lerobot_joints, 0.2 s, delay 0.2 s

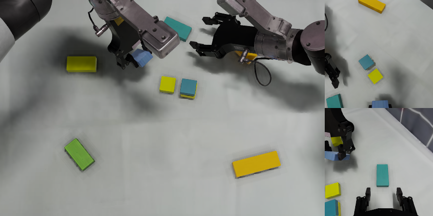R joints 32 36 -49 -76 28 18 37, 507 -69 49, 37 73 -58, 89 -45 0, 53. L joints -77 19 95 -55 -15 -11 -78, 452 60 74, -26 -27 -93, -71 70 0, 30. Camera 149 2 865, 24 2 -97, 0 -100 -2
{"right_j1.pos": 32.4, "right_j2.pos": 36.1, "right_j3.pos": -48.7, "right_j4.pos": -76.2, "right_j5.pos": 27.8, "right_j6.pos": 17.6, "right_j7.pos": 36.5, "right_grip.pos": 75, "left_j1.pos": -76.7, "left_j2.pos": 18.9, "left_j3.pos": 95.5, "left_j4.pos": -55.1, "left_j5.pos": -14.9, "left_j6.pos": -11.5, "left_j7.pos": -78.0, "left_grip.pos": 42}

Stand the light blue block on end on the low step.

{"right_j1.pos": 32.4, "right_j2.pos": 36.1, "right_j3.pos": -48.7, "right_j4.pos": -76.3, "right_j5.pos": 27.8, "right_j6.pos": 17.6, "right_j7.pos": 36.5, "right_grip.pos": 75, "left_j1.pos": -70.5, "left_j2.pos": 30.8, "left_j3.pos": 93.3, "left_j4.pos": -62.5, "left_j5.pos": -35.8, "left_j6.pos": -4.0, "left_j7.pos": -67.0, "left_grip.pos": 0}
